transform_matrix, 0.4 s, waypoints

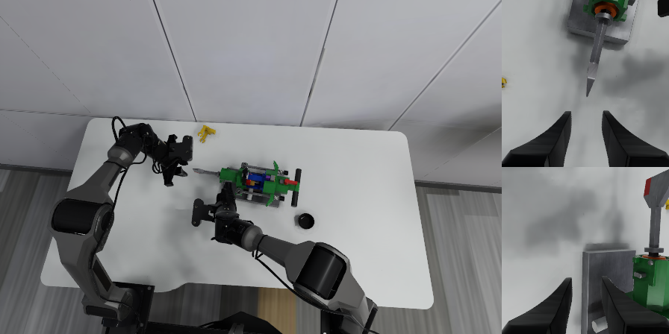R 298 56 73, 50 14 -85, 86 -9 50, 29. L 395 193 97, 0 -32 -95, -100 -8 3, 34. Camera 58 -45 958, 38 3 -92, 5 -100 -1
right matrix: 0.003 0.864 0.503 0.298 0.986 -0.086 0.142 0.056 0.166 0.496 -0.852 0.073; gripper: 0.029
left matrix: 0.085 -0.996 -0.002 0.395 -0.945 -0.080 -0.318 0.193 0.317 0.029 -0.948 0.097; gripper: 0.034

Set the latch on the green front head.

right matrix: 0.003 0.864 0.503 0.298 0.986 -0.087 0.143 0.056 0.168 0.496 -0.852 0.072; gripper: 0.030
left matrix: 0.514 -0.832 0.210 0.425 -0.796 -0.554 -0.244 0.207 0.320 -0.042 -0.947 0.119; gripper: 0.044
